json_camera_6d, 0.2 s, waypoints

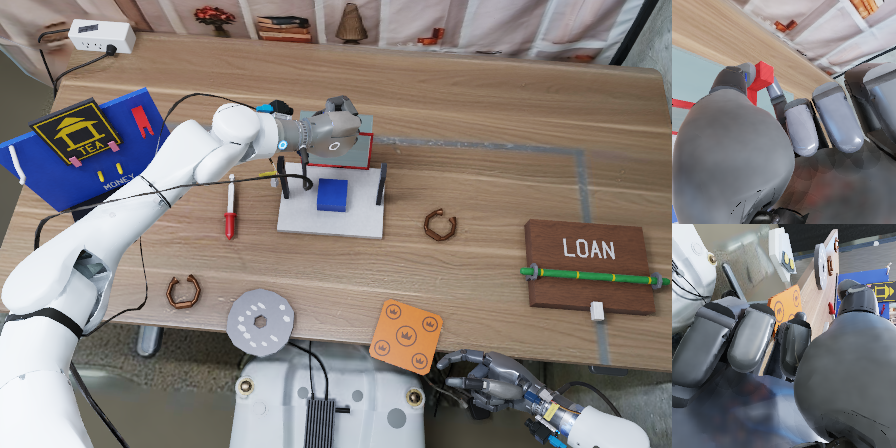R 201 274 930, -99 15 -4, 6 18 -98, 44, tips -63 -138 232, -63 -194 232, -28 -136 138, -7 -141 132, 7 -153 121. L 0 -220 1019, 8 -73 68, 100 8 -3, 14, tips -60 155 218, -61 180 218, -32 148 126, -15 158 120, 5 161 111. Camera 1036, 0 -39 -92
{"right": {"position": [0.201, 0.274, 0.930], "rotation": [0.139, 0.973, 0.184, 0.062, 0.177, -0.982], "gripper": 0.044, "thumb": [-0.063, -0.138, 0.232], "index": [-0.063, -0.194, 0.232], "middle": [-0.028, -0.136, 0.138], "ring": [-0.007, -0.141, 0.132], "little": [0.007, -0.153, 0.121]}, "left": {"position": [0.000, -0.220, 1.019], "rotation": [0.031, -0.681, -0.731, 0.996, 0.079, -0.031], "gripper": 0.014, "thumb": [-0.060, 0.155, 0.218], "index": [-0.061, 0.180, 0.218], "middle": [-0.032, 0.148, 0.126], "ring": [-0.015, 0.158, 0.120], "little": [0.005, 0.161, 0.111]}}

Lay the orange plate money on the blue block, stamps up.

{"right": {"position": [0.208, 0.277, 0.947], "rotation": [0.010, 0.999, -0.032, 0.027, -0.033, -0.999], "gripper": 0.043, "thumb": [-0.063, -0.138, 0.232], "index": [-0.063, -0.194, 0.232], "middle": [-0.028, -0.136, 0.138], "ring": [-0.007, -0.141, 0.132], "little": [0.007, -0.153, 0.121]}, "left": {"position": [0.000, -0.220, 1.019], "rotation": [0.030, -0.681, -0.731, 0.996, 0.079, -0.032], "gripper": 0.011, "thumb": [-0.060, 0.155, 0.218], "index": [-0.061, 0.179, 0.218], "middle": [-0.032, 0.148, 0.126], "ring": [-0.015, 0.158, 0.120], "little": [0.005, 0.161, 0.111]}}
